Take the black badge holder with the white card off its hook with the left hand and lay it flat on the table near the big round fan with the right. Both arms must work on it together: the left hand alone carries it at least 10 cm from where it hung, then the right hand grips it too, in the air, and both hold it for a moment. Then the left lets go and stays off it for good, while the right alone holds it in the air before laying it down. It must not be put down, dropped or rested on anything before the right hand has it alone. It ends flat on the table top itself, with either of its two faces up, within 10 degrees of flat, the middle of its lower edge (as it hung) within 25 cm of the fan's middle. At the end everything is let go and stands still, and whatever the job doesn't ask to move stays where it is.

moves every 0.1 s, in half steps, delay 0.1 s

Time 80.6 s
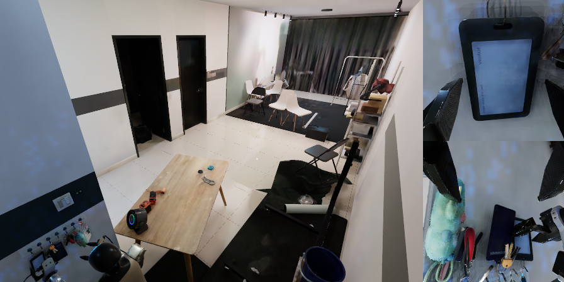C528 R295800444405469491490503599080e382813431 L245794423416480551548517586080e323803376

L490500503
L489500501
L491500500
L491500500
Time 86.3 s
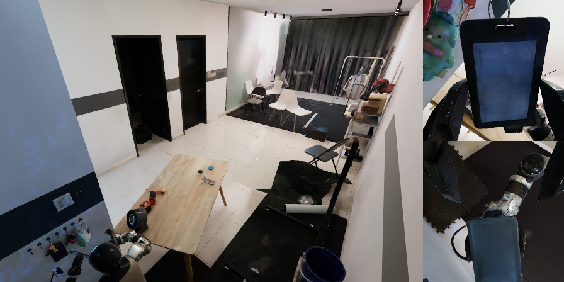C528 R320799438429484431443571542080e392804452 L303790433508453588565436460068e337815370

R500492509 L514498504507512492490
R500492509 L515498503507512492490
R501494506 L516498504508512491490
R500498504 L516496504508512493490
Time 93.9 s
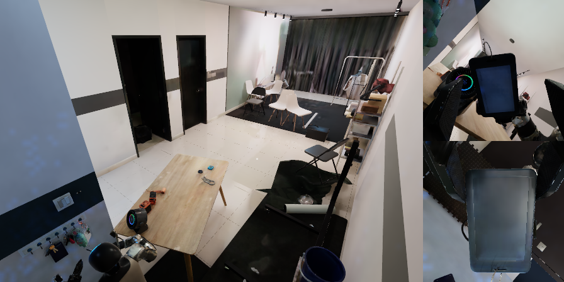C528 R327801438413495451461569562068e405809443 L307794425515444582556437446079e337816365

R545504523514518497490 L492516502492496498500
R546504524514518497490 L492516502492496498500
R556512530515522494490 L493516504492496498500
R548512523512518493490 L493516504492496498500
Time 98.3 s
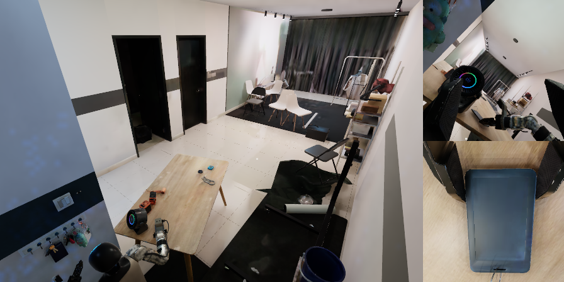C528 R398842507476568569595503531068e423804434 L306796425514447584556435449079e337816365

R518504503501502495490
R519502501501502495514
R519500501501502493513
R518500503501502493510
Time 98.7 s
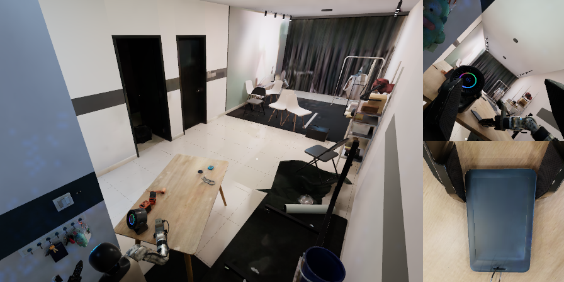C528 R398842507475568569595503531078e422804434 L306796425514447584556435449079e337816365

R517502502501502493500
R519502501501502493500
R519502501501502493500
R519500501501502493500
R521490500501502493500
R521478497501502493500
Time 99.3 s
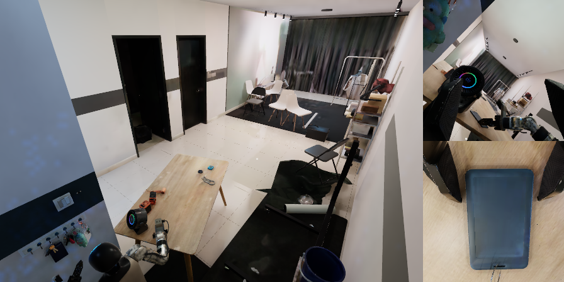C528 R398842507475568569595503531079e423804434 L306796425514447584556435449079e337816365

R519462494
R519454494
R518458492
R519472496
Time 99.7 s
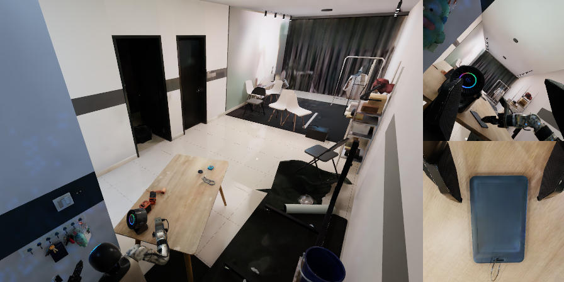C528 R398836505476568569595502531079e424803434 L306796425514447584556435449079e337816365

R519478496
R519478496501502495500
R519478496501502495500
R519478496501502495500
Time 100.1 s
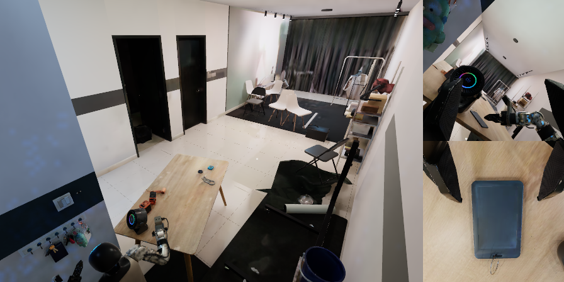C528 R398833504475568569595503531079e425802433 L306796425514447584556435449079e337816365

R520484498501502493500
R519484496501502493500
R520482495501502493500
R519484496501502495500
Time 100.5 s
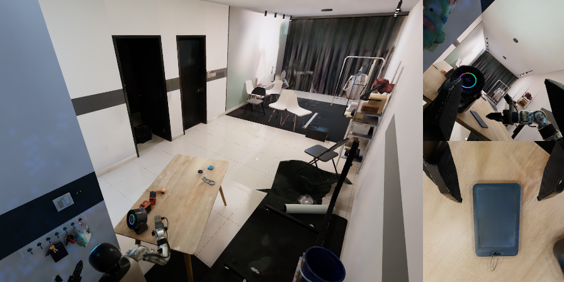C528 R399830503475568569595503531079e425802433 L306796425514447584556435449079e337816365

R518490499501502495500
R517496502501502495500
R519498501499504494500
R519498501501504493500
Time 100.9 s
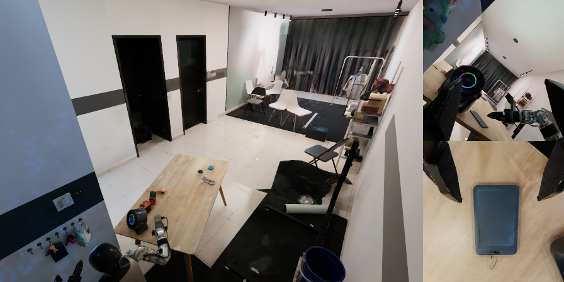C528 R399829503475568569595503531079e425801433 L306796425514447584556435449079e337816365

R517498502501502493500
R516496504
R517498502
R517500502501502495500
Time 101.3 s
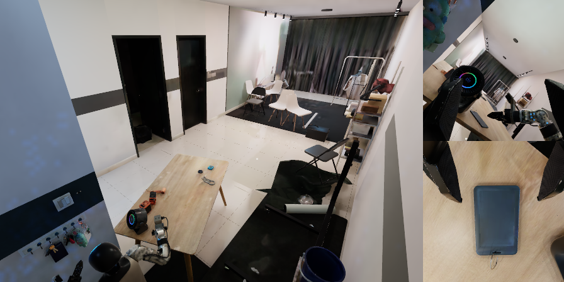C528 R399829503475568569595502531079e425801433 L306796425514447584556435449079e337816365

R517500502501504495500
R517500502500504496500
R519500501500504496500
R519500501499502494500
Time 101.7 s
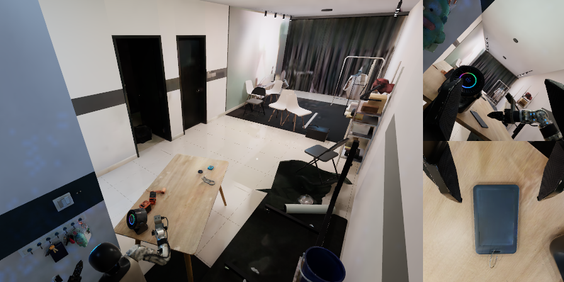C528 R399829503475568569595503531079e425801433 L306796425514447584556435449079e337816365

R519500501501502493500
R519500501501504493500
R519502501499504494500
R517502502500502496500
R517502502
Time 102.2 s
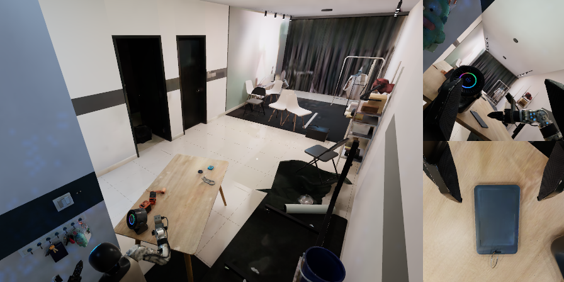C528 R399829503475568569595502531079e425801433 L306796425514447584556435449079e337816365

R519500501501504495500
R519500501501504493500
R519500501501504493500
R517500502501502493500
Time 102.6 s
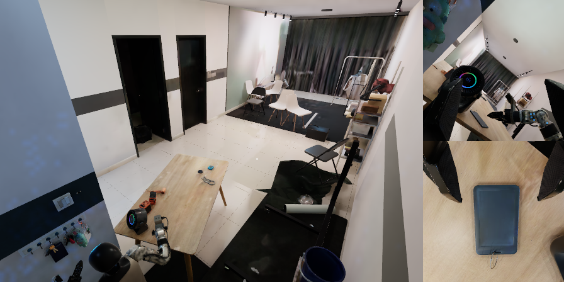C528 R399829503475568569595503531079e425801433 L306796425514447584556435449079e337816365

R517498502501502493500
R517498502501502495500
R517498502501502495500
R517498502501502493500
R517500502501502493500
R517500502501502493500
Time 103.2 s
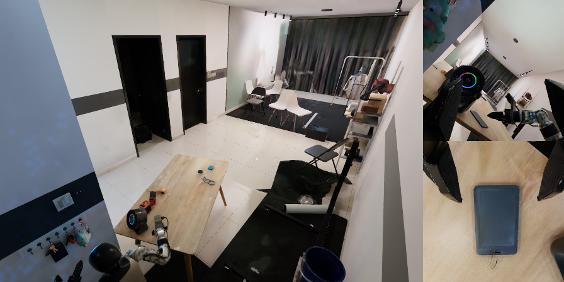C528 R399829503475568569595503531079e425801433 L306796425514447584556435449079e337816365

R517498502501502495500
R517498502501502495500
R517498502501502495500
R517500502501504493500
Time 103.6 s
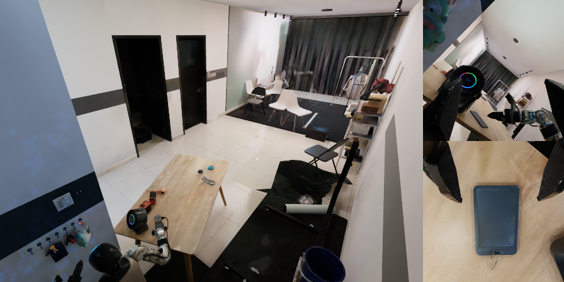C528 R399829503475568569595503532079e425801433 L306796425514447584556435449079e337816365

R517500502501504493500
R517500502499502494500
R517500502499502494500
R517500502499502494500
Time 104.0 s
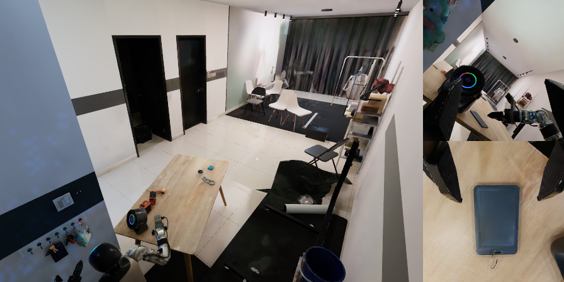C528 R399829503475568569595503531079e425801433 L306796425514447584556435449079e337816365

R519500501501504495500
R519500501501504495500
R518498503501504495500
R517498502501502495500
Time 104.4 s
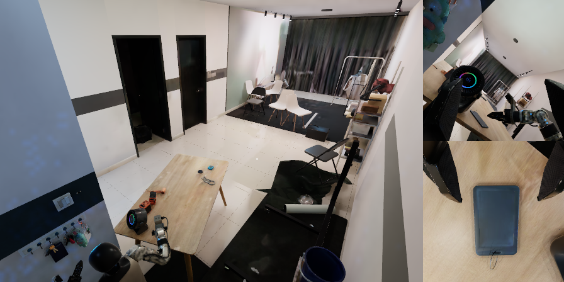C528 R399829503475568569595503531079e425801433 L306796425514447584556435449079e337816365

done
